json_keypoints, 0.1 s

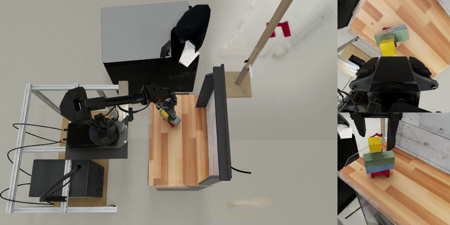R 236 50 180, -2 -5 -100, 64 -77 2, 56. Camera 239 -267 1185, 1 30 -95, 100 -3 0
{"arm": {"points": [239.2, 56.0, 300.3, 212.0, 79.7, 179.7, 260.6, 21.2, 181.3]}}

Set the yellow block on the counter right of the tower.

{"arm": {"points": [239.8, 66.2, 294.6, 211.4, 90.5, 174.4, 263.4, 35.0, 175.0]}}
